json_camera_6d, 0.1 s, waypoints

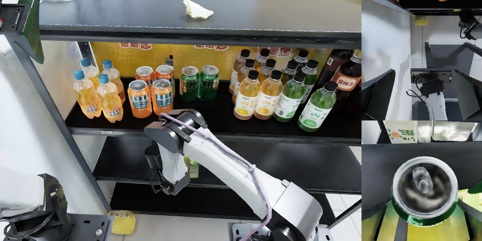R -42 121 891, 12 -50 86, 99 8 -9, 65. L -291 -116 373, 2 30 95, 100 3 -4, 87. Camera 790, 0 -71 -71
{"right": {"position": [-0.042, 0.121, 0.891], "rotation": [0.024, -0.861, -0.507, 0.993, 0.080, -0.089], "gripper": 0.065}, "left": {"position": [-0.291, -0.116, 0.373], "rotation": [0.040, -0.954, 0.297, 0.999, 0.031, -0.035], "gripper": 0.087}}

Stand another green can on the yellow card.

{"right": {"position": [-0.052, 0.124, 0.905], "rotation": [-0.005, -0.865, -0.501, 0.998, 0.030, -0.062], "gripper": 0.024}, "left": {"position": [-0.291, -0.116, 0.373], "rotation": [0.040, -0.954, 0.297, 0.999, 0.031, -0.036], "gripper": 0.087}}
